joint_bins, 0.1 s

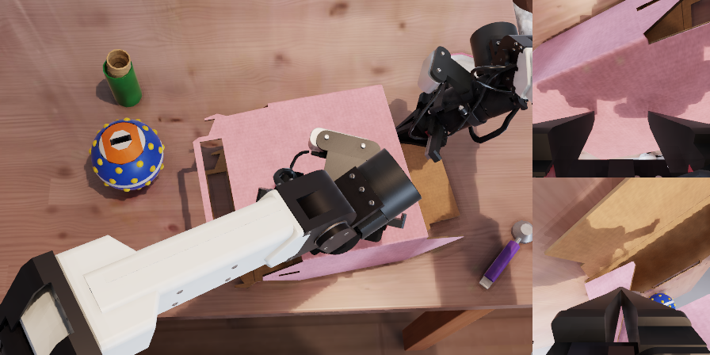R joints 0 127 89 -53 -44 -60, 403 -179 53, -1 71 -70, -86 35 37, 0. L joints -62 112 94 -50 -23 -41, 277 -64 137, 48 -10 -87, 26 96 3, 60. Camera -2 29 885, 39 -2 -92, -4 -100 0

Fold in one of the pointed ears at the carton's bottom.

127 121 121 126 128 126 0 128 128 128 128 128 128 175
